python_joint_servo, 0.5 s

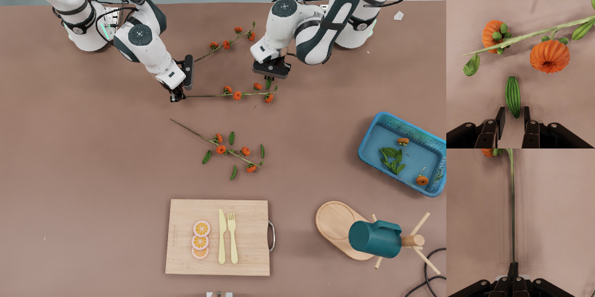R joints 28 19 22 -149 -2 177 -39, 275 -143 17, 1 19 -98, 100 -2 0, 1. L joints -19 14 -34 -156 38 166 -72, 188 196 17, 0 -1 -100, -27 -96 1, 28. Camera 862 41 1059, -34 -2 -94, 0 100 -2
right.servo_j([0.484, 0.338, 0.380, -2.605, -0.040, 3.085, -0.673])
right.gripper.move(0.001)
left.servo_j([-0.324, 0.252, -0.585, -2.730, 0.658, 2.895, -1.265])
left.gripper.move(0.028)

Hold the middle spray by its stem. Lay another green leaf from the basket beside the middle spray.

right.gripper.move(0.000)
left.servo_j([-0.261, 0.199, -0.672, -2.752, 0.545, 2.875, -1.178])
left.gripper.move(0.029)
